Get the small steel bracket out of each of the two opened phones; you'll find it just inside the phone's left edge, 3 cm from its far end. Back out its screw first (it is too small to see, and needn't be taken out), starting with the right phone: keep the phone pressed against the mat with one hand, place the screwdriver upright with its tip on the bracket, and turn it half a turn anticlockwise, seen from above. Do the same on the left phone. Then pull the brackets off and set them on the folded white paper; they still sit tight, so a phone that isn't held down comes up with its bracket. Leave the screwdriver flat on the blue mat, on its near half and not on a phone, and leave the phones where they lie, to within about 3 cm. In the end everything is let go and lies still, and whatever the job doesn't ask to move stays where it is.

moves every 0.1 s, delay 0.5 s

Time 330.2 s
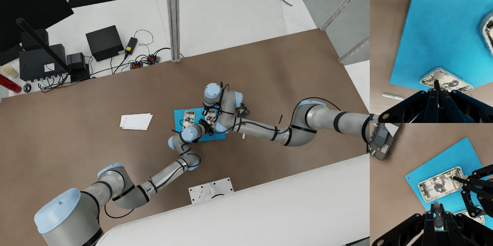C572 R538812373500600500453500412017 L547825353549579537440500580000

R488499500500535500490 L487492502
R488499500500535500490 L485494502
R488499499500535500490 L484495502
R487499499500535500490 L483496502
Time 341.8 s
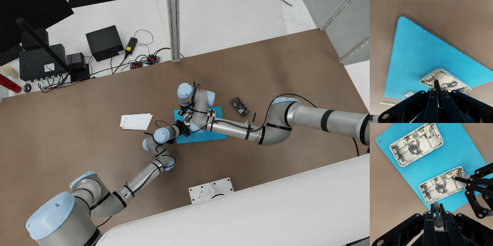C572 R504814373501600498452499412017 L510826351549579537440500580000

L500502499
L500502499
L500502499
R502495499500503501490 L500502499
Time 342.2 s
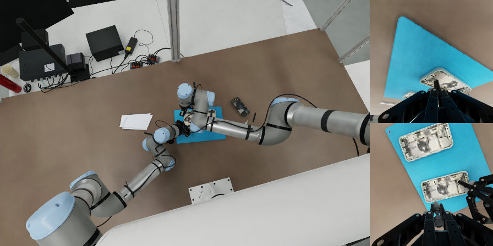C572 R504814373501600498464499407017 L510825351549579537440500580000

R503489498501505501490 L500502499
R503485498501506502490 L500502499
R504487497501511503490 L497497497
R506491497502515504490 L494492495
R506494497502518505490 L492489494
R507497496503521506490 L489485494501503501516
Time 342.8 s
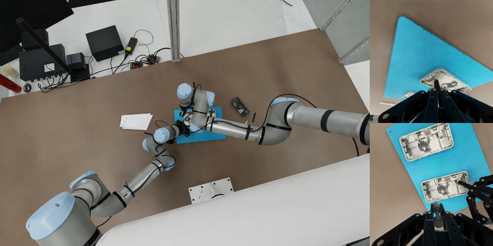C572 R504814373502600498464499407017 L510825351549579537440500580000

R507499494503524507490 L487483496502505503516
R506500494502521506490 L487485499502506503516
R507500493503523507490 L487488502502509506516
R508500493503525507490 L487492505503512507505
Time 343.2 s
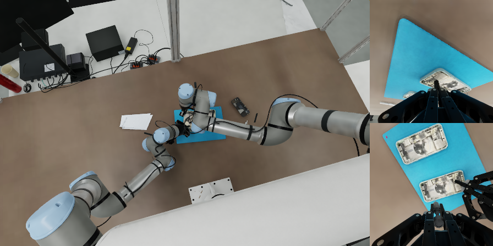C572 R504811371499600499457499410017 L510825351549579537440500580000

R508500492503528508490 L487494507503515509500
R509500492503530508490 L486495509504516510500
R509500491504531509490 L487495510504517510500
R509500491504532509490 L487495511504518510500
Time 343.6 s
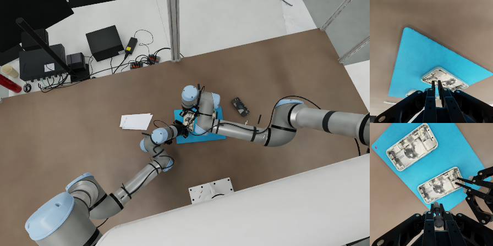C572 R506810370494600503441499419017 L507822349549580536443498582013

R509500491504532509490 L487495511504518510500
R509500491503532510490 L487496511504518511500
R509501491502532511490 L486497511504518511500
R510501491501532512490 L486497511504518511500
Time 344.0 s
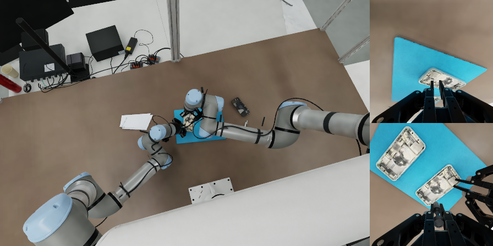C572 R507810369489599507425496434017 L504821350547582532452493588016

R510501491500531513490 L486497511504518511500
R510501491499531513490 L486497511504518511500
R509501491498531514490 L486497511504518511500
R509501491498531514490 L487496511504518511500
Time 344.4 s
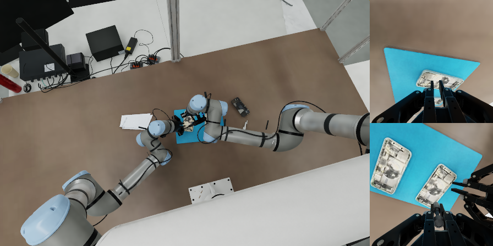C572 R509810366484598514410492456017 L501820353544585528467486593016

R509501491497531515490 L487496511504518511500
R509501491497530515490 L487495511504518511500
R509501490497530515490 L487495512504519510500
R509501490497530515490 L487495512504519510500
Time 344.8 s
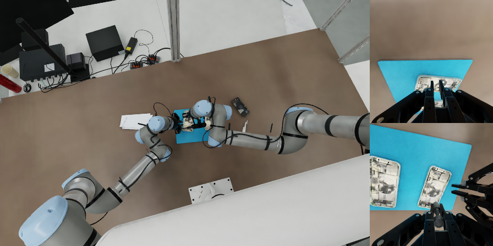C572 R511811364480596519404484478017 L498820354541588525481482596016

R509501490498530515490 L487495512504519510500
R510501491498531515490 L486496511504518511500
R510501491497530515490 L487497511504518511500
R510501491496530515490 L488497511504518511500
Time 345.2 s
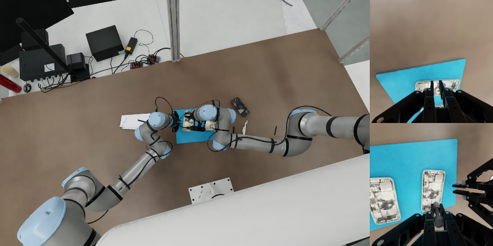C572 R513811362473593524405471506017 L495819357535591522499477597016

R509501491495529517490 L492497511503519510500
R509501491494528518490 L495497511503519509500
R509502491494528519490 L499498511502519509500
R509502491493527519490 L502500510501520508500
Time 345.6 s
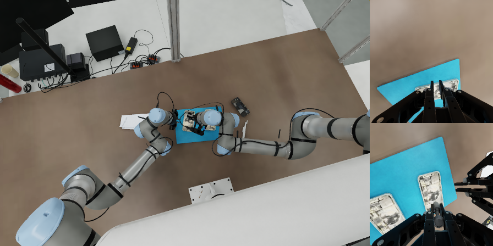C572 R515811360468590530414460530017 L492819359531593519517475595016

R509502491493527519490 L505501510501520508500
R509502491492526520490 L508502510501520507500
R510502491492526520490 L509502510500520507500
R510502490492526520490 L510502510500520507500
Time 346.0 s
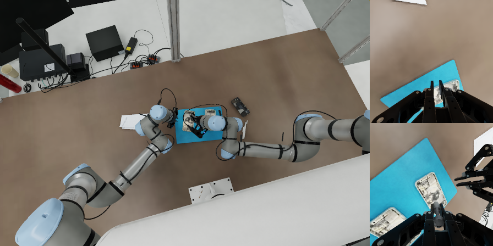C572 R517812357464587535430450551017 L490818361526595518533474591016

R510502490492526520490 L510503510500520507500
R509502491493527520490 L510503509500520507500
R509502491492527520490 L510503509500520507500
R509502491492526520490 L511503508500520507500
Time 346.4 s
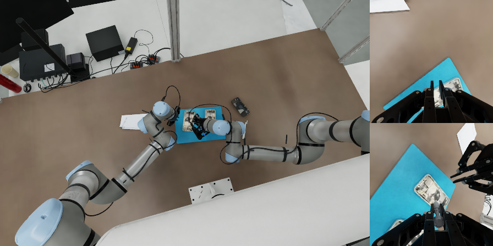C572 R518813355459582539452444568017 L491819363522596514550476583016

R509502491491525521490 L511503508500521507500
R510502491491524522490 L512503508500521507500
R510502491490523522490 L512503508500521508500
R510503491489522523490 L512503508500520508500
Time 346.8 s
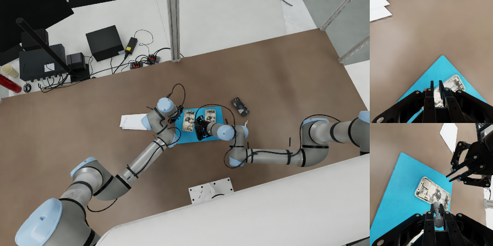C572 R520813353455578544478443579017 L493820366518598511564479574016

R510504491489522523490 L512504508500520508500
R510505491488521524490 L512504508500520507500
R510505491488521524490 L512504508500520507500
R510504491488521524490 L511503508500521507500
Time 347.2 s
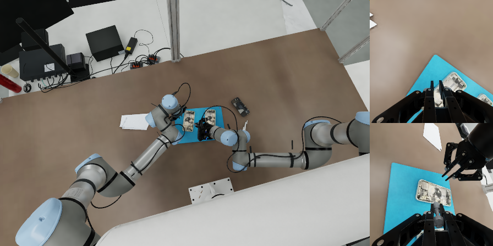C572 R522814350451573549505447585017 L496820367514599508577484562016

R510504491488521524490 L511503508500521507500
R510504491488521524490 L511503508500521507500
R510504491488521524490 L511503508500519507500
R510504491488521524490 L511503507500518506500
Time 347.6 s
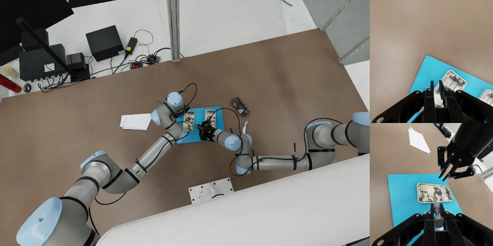C572 R524814348447567552530458586017 L498821369509599507587489548016

R509509493490518521490 L509503506500515505500
R509514494491516519490 L508502505500513504500
R507515495493513514490 L506501504500510503500
R506518496495509510490 L505501503500506502500
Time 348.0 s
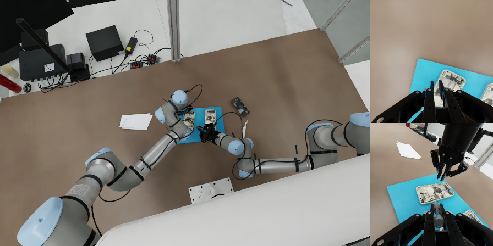C572 R526815346443561555552475582017 L501822371504600505594494532016

R504520497497505506490 L503500502500504502500
R503519497499503503490 L502500501
R504520497
R504520495
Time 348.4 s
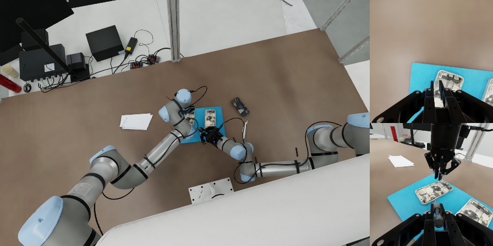C572 R528817344441556559566491574017 L503823372501600505598498521016

R504516496
R504512497
R503507499500500500514
R502503500500500500513
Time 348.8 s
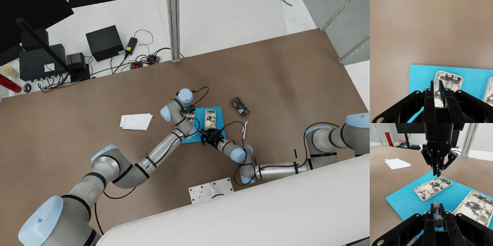C572 R529822343441553561572499570017 L503823373499600505599500516016

R501502500500500500513
R501501500500500500513
R501495500500500500512
R500489501
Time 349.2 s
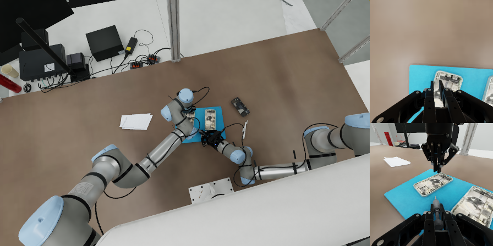C572 R530825342441553561572500569017 L504823373499600505599501515016

R500484501
R500483501
R500483501
R500483501
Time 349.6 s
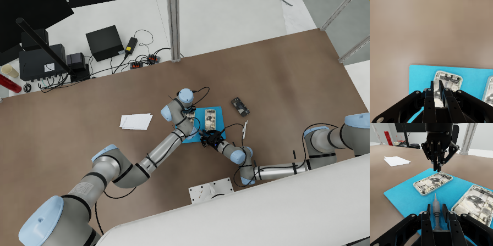C572 R530826342441553561572500569030 L504823373499600505599501515016

R500484502
R500484502
R500485502
R500486502
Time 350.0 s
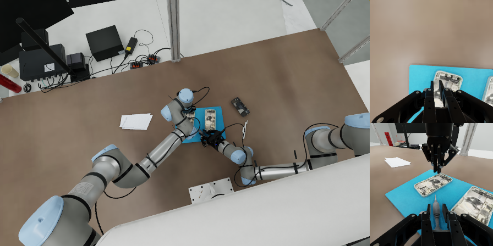C572 R530824341441553561572500569030 L504823373499600505599501515016

R500487502
R500489502
R500490502
R500490502
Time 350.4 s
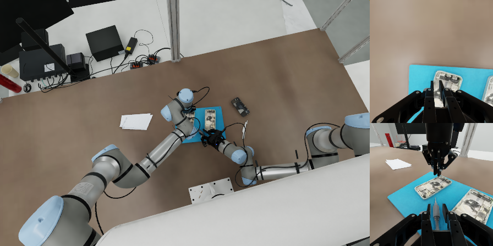C572 R530820341441553561572500569030 L504823373499600505599500515016

R500491502
R500491502
R500492502
R500493502
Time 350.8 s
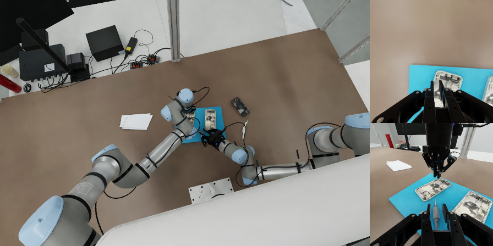C572 R530818341441553561572500569030 L504823373499600505599500515016

R500493503
R500493503
R500493503
R500493502
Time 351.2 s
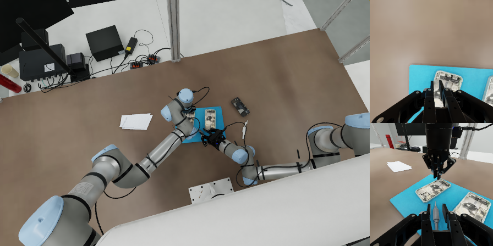C572 R530816341441553561572500569030 L504823373499600505599501515016

R500493502
R500493502
R500494502
R500494502
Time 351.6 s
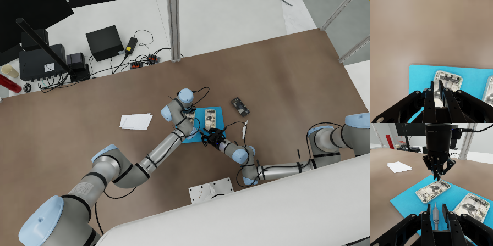C572 R530815341441553561572500569030 L504823373499600505599500515016

R500494502
R500495502
R500496502
R500497502
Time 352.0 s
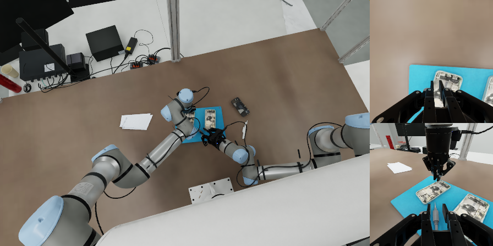C572 R530814341441553561572500569030 L504823373499600505599500515016

R500497502
R500497502
R500498502
hold
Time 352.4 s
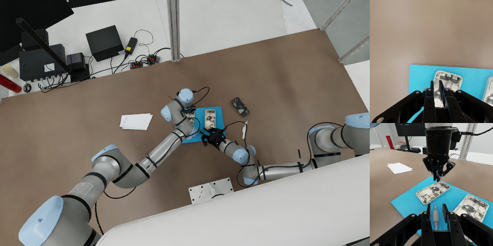C572 R530813341441553561572500569030 L504823373499600505599500515016

hold
hold
hold
hold
R496503501499499499500
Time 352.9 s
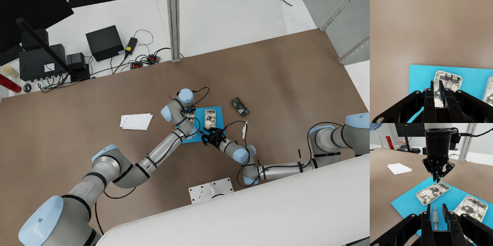C572 R530812342441553561572500569030 L504823373499600505599500515016

R486510506498496497500
R473518514496492494500
R460525524494488491500
R450529532492485489500
R446528538490483487500
R447523541490482488500
R454517538490484489500
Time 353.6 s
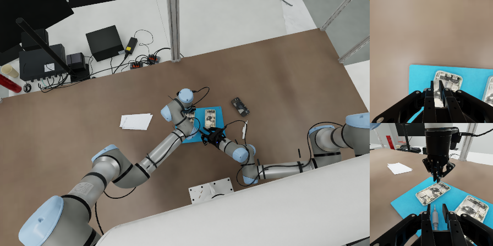C572 R529813342441554560571500570030 L504823373499600505599501515016

R465510531492487492500
R477505521495491494500
R486502513497495497500
R493501507499497498500
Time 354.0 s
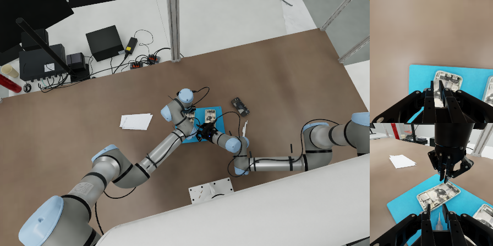C572 R519820349440562550563498578030 L504823373499600505599501515016

R496501504
R498500502
hold
hold
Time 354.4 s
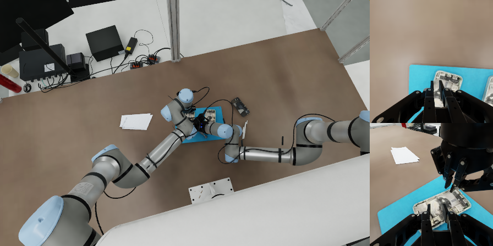C572 R510823357439569539554500584030 L504823373499600505599501515016

hold
hold
hold
R500502500500500500470 L500501500
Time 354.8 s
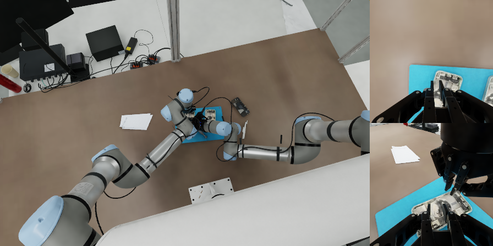C572 R508823358440571537552500586030 L504823373499600505599501515016

R500503500500500500470 L500502500
R500505500500500500470 L500502501
R499505500 L500503501
R499505500500500500480 L500503501
R499505500500500500494 L501502501
R499504499 L501502501
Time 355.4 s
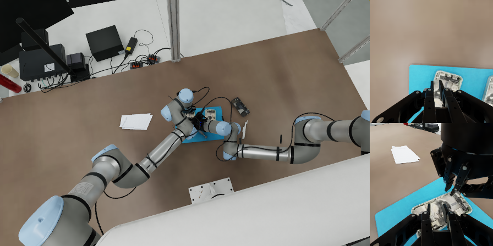C572 R508823358440571537552500586030 L504823373499600505599501515016

R499504499 L501502501
R499503499 L501501501
R500503498 L501502500
R501503498 L501502500
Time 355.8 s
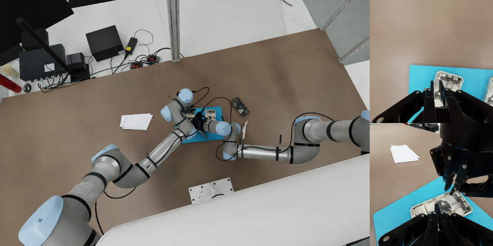C572 R508824359440571537552499586000 L503824373499600505599501515016

R501504497 L501503500
R501504497 L501503499
R501504496 L501503499
R501503497 L501503499
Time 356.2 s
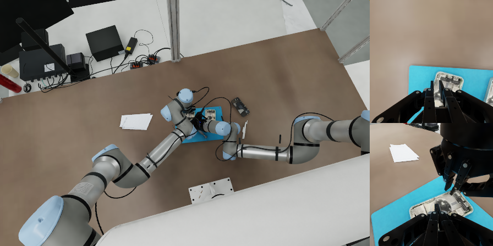C572 R508825359440571537552499586000 L503824374499600505599501515016

R501503497 L501504498
R501503497 L501504498
R501503497 L501503498
R501503497 L501502498
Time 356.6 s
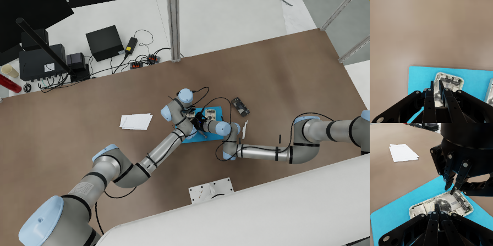C572 R508826359440571537552499586000 L503824374499600505599501515016

R501503497 L501501498
R501503497 L501501498
R501503497 L501501499
R501503497
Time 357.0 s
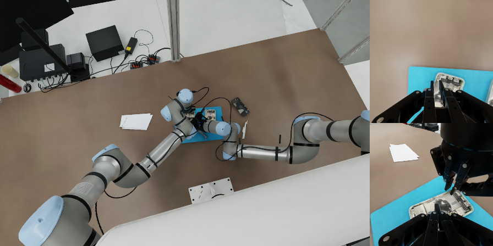C572 R508826359440571537552499586000 L503825374499600505599500515016

R501503497
R501503497
R501503497
R501503497 L500500500
R501503497 L501501500
R501503497
R501503497 L501502500
R501503497
R501503497
R501503497
R501503497
R501503497
R501503497
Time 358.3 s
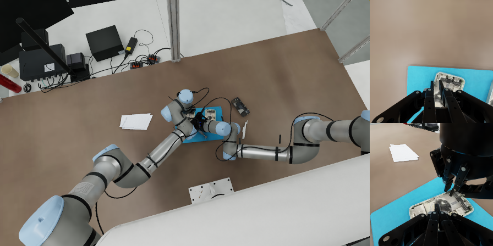C572 R508826359440571537552499586000 L504826373499600505599501515016

R501503497
R501503497
R501503497
R501503497
R501503497 L500500500500500500484
R501503497 L500500500500500500484
R501503497 L500500500500500500484
R501503497
R501503497 L500500500500500500495
R501503497
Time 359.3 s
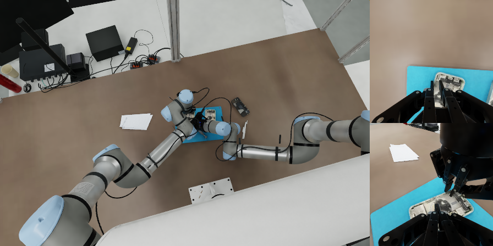C572 R508826359440571537552499586000 L504826373499600505599501515016

R501503497 L500497500
R501503497 L500494500
R501503497 L498486498
R501503497 L496479496
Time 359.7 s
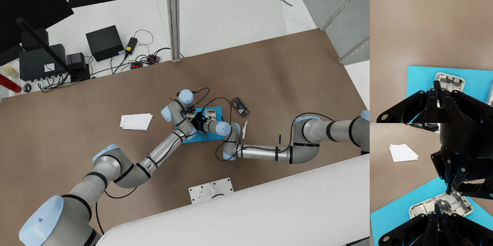C572 R508826359440571537552499586000 L504826373499600505599501515003

R501503497 L488462488
R501503497 L478448481
R501503497 L478455483
R501503497 L483466487
R501503497 L488479492
R501503497 L492489496
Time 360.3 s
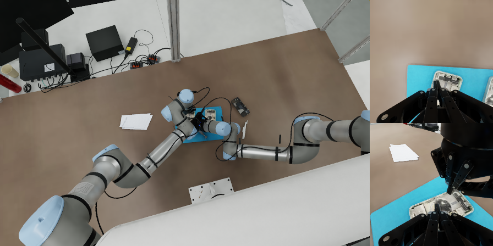C572 R508826359440571537552499586000 L504823373499600505599500515003

R501503497 L494495499
R501503497 L495497500
R501503497 L496499501
R501503497 L498500501
